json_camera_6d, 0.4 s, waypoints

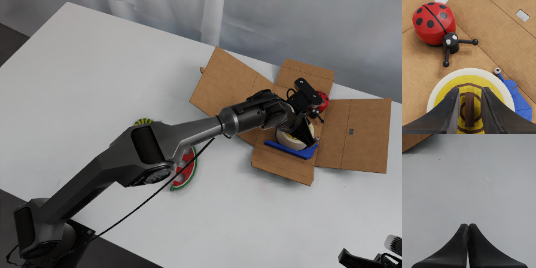R 332 235 536, 34 -10 93, 85 46 -26, 0. L 263 -31 766, 59 9 80, 48 76 -43, 19. Camera 732, 0 -49 -87
{"right": {"position": [0.332, 0.235, 0.536], "rotation": [0.405, -0.882, -0.240, 0.848, 0.461, -0.263], "gripper": 0.000}, "left": {"position": [0.263, -0.031, 0.766], "rotation": [0.654, -0.639, -0.406, 0.477, 0.764, -0.434], "gripper": 0.019}}

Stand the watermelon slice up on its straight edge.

{"right": {"position": [0.332, 0.235, 0.536], "rotation": [0.405, -0.883, -0.239, 0.848, 0.460, -0.262], "gripper": 0.000}, "left": {"position": [0.252, -0.037, 0.751], "rotation": [0.685, -0.626, -0.373, 0.470, 0.770, -0.431], "gripper": 0.020}}
